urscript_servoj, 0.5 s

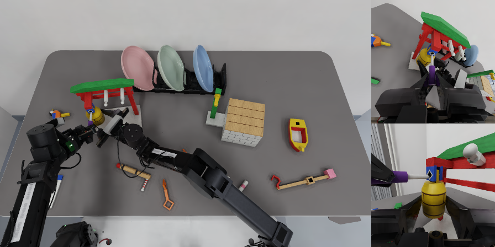R joints 54 156 115 48 -7 -1, 405 307 122, 50 86 9, 86 -51 1, 52. L joints 10 59 43 -20 23 -23, 330 296 179, 78 -22 -59, 14 -85 50, 15. Camera -3 -9 880, 45 -1 -89, 0 -100 1
servoj([0.9471, 2.7215, 1.9997, 0.8386, -0.1183, -0.0207]) # right
rq_move(101) # right
servoj([0.1832, 1.0315, 0.7428, -0.3554, 0.3930, -0.3991]) # left
rq_move(212) # left

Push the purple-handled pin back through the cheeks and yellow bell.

servoj([0.9485, 2.7212, 1.9994, 0.8396, -0.1159, -0.0241]) # right
rq_move(221) # right
servoj([0.1802, 1.0558, 0.7643, -0.3619, 0.3900, -0.3998]) # left
rq_move(255) # left
